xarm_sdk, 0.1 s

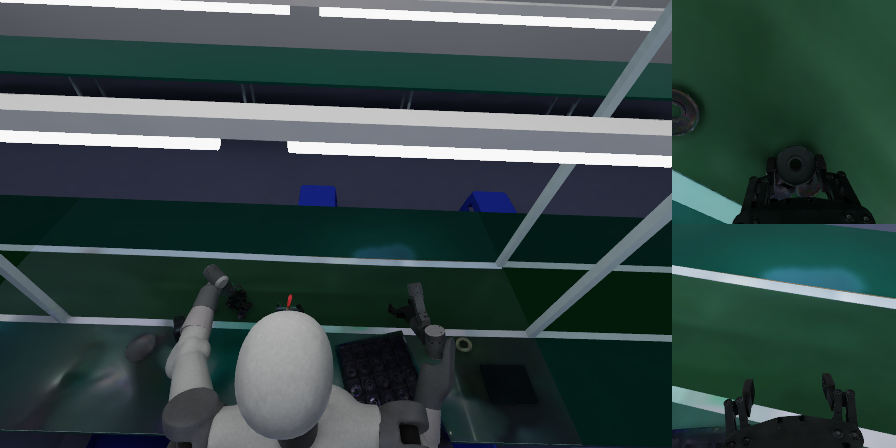R 468 -323 212, 80 20 -56, 28 -96 5, 70. L 556 347 21, 14 -11 -98, 76 -63 18, 40. Camera -127 -54 1246, 70 -1 -71, 2 -100 3
right.set_servo_cartesian([468.4, -322.6, 212.2, 175.3, -55.7, 19.9])
right.set_gripper_position(850)
left.set_servo_cartesian([556.2, 347.1, 21.0, 169.7, 0.0, 50.5])
left.set_gripper_position(484)

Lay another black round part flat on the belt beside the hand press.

left.set_servo_cartesian([554.9, 346.6, 29.8, 169.8, -0.1, 50.6])
left.set_gripper_position(416)
